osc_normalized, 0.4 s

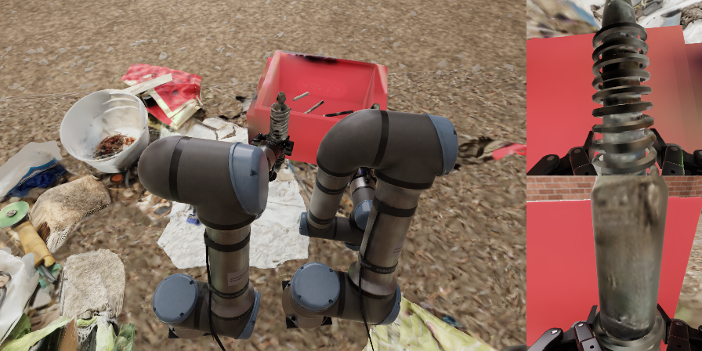R 443 -413 158, 93 -21 -31, -22 -98 -1, 65. L 526 -143 198, 84 -38 -39, 42 91 0, 64. Camera -169 -43 982, 56 -3 -83, -8 -100 -2

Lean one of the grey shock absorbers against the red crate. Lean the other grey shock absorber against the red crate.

[0.008, -0.006, -0.023, 0.006, 0.010, 0.004, 0.45, 0.012, -0.002, -0.022, 0.002, 0.004, 0.003, 0.44]
